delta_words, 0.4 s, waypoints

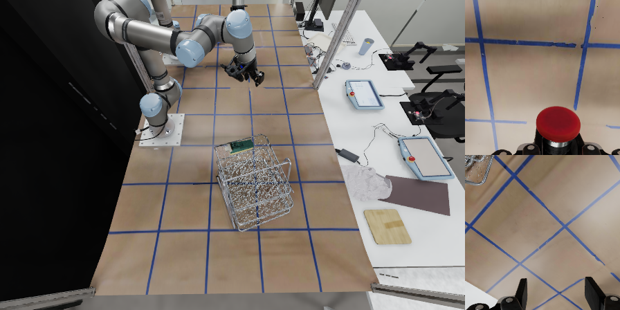R 86 622 733, 23 94 25, -73 -1 69, 60. L 32 762 1327, 1 95 -32, 100 0 6, 29. Camera 1005, -1 87 49, 100 1 0

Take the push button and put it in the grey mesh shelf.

R right 0 close 1 L left 53 up 14 near 146 tipnear 1 cw 2 close 29
